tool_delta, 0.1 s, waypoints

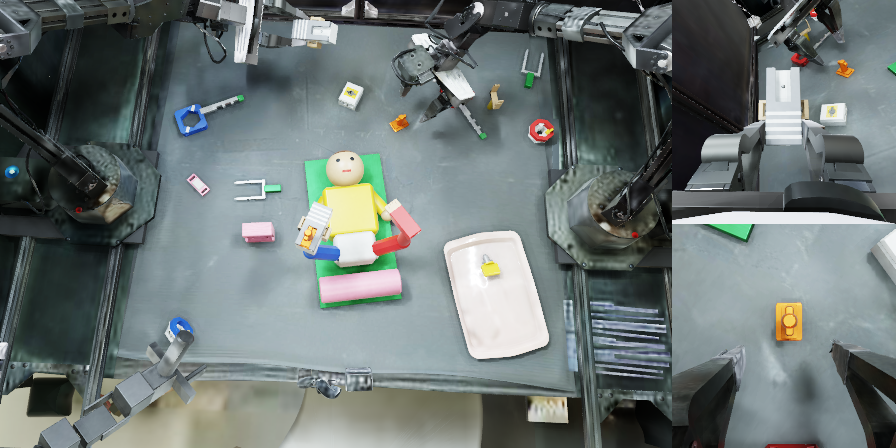R 162 850 481, -42 87 -27, -52 2 86, 57. L -52 747 571, 84 52 15, -14 48 -87, 31. Camera 909, 1 96 28, 100 -1 0

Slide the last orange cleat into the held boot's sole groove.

R501503516498501500473 L499500500501500500469
